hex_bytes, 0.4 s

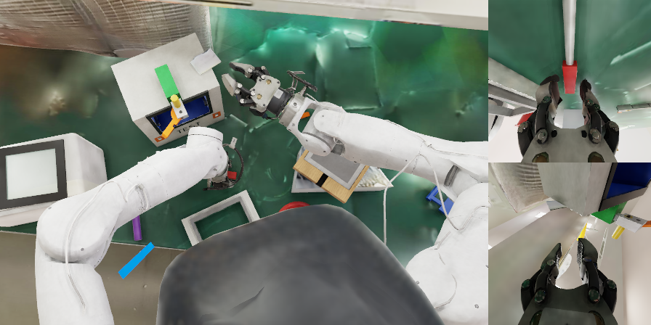R -34 746 362, -85 -8 52, -52 2 -85, 29. L -52 1020 182, 15 99 -1, 12 -1 99, 36. Camera 1038, 0 98 21, 100 0 0

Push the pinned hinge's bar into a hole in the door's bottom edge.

9459A06AF648A2E6FBBFD8197FA66E7C57F3814AB4
